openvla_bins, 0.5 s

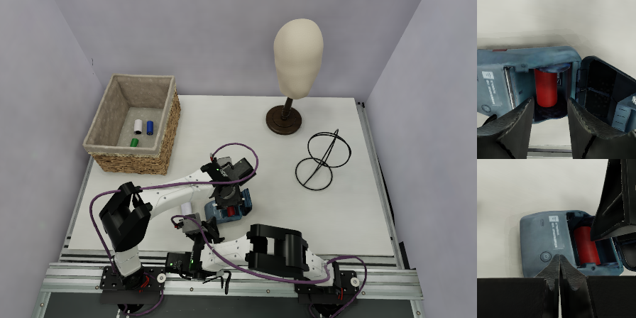R -86 202 966, 5 -74 67, 90 -26 -35, 0. L -28 152 982, 3 20 98, 98 -21 1, 34. Camera 991, 0 -51 -86

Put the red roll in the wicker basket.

128 128 128 128 128 128 0 125 138 143 120 119 132 87
